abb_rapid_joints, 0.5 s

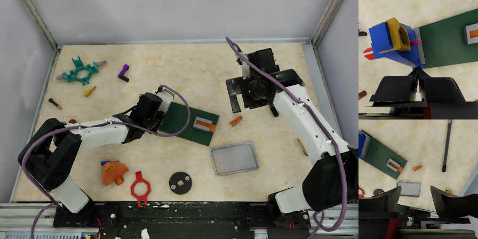R joints 17 81 74 -52 1 0, 316 -218 180, 48 13 -87, 26 -96 0, 86. L joints -38 95 48 0 -13 1, 332 91 45, 65 -24 -72, -50 -85 -18, 0. Camera -167 -35 953, 49 4 -87, 1 -100 -4
T_ROB_R: MoveAbsJ [16.5,81.0,73.7,-51.6,1.4,0.3], vmax, fine, tool0;
T_ROB_R: g_MoveTo 86.0;
T_ROB_L: MoveAbsJ [-38.4,95.2,48.0,-0.3,-13.2,1.4], vmax, fine, tool0;
T_ROB_L: g_MoveTo 0.0;

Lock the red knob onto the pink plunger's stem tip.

T_ROB_L: MoveAbsJ [-38.2,90.1,46.7,-6.4,-13.9,0.1], vmax, fine, tool0;
T_ROB_L: g_MoveTo 0.5;
